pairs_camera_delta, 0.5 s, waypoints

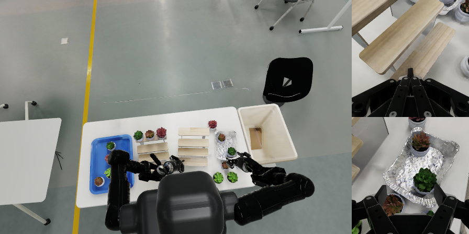R 360 249 1240, -25 -16 96, 90 -41 17, 81. L 45 294 1277, 53 -3 85, 59 73 -35, 0. Camera 1356, -1 -41 -91

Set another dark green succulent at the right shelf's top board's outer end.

R: position x=+32 y=-9 z=+14 rotation rx=-1.6 ry=+2.1 rz=+3.9 | L: position x=-1 y=+1 z=+4 rotation rx=+0.1 ry=+0.3 rz=+0.4
